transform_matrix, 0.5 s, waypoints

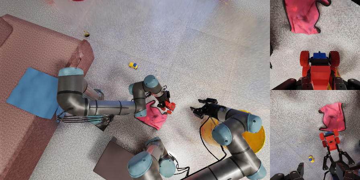R 413 -217 548, 13 54 -83, -96 27 2, 68. L 368 -88 372, 3 -57 -82, 100 4 0, 38. Camera 76 3 1386, 24 16 -96, 56 -83 0
right matrix: -0.233 -0.963 0.134 0.413 -0.796 0.268 0.543 -0.217 -0.559 0.020 -0.829 0.548; gripper: 0.068
left matrix: -0.033 0.999 0.026 0.368 0.818 0.042 -0.574 -0.088 -0.575 0.002 -0.818 0.372; gripper: 0.038

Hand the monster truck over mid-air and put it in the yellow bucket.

right matrix: -0.001 -1.000 -0.002 0.421 -0.816 0.000 0.578 -0.185 -0.578 0.002 -0.816 0.548; gripper: 0.066
left matrix: -0.016 1.000 0.015 0.418 0.814 0.021 -0.581 -0.100 -0.581 0.003 -0.814 0.490; gripper: 0.000
